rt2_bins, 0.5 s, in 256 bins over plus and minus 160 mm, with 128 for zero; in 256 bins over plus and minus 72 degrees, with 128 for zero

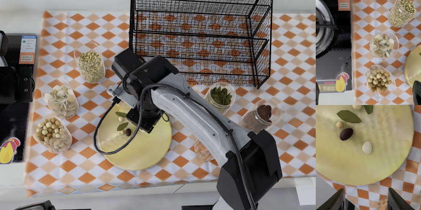R 252 -30 135, -1 -1 -100, 82 -58 0, 46. L 275 270 298, 44 -2 -90, 0 -100 2, 98. Camera -2 6 878, 37 -8 -93, -3 -100 7

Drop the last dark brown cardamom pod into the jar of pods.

0 126 155 92 129 128 135 136 128 128 128 128 128 128 0
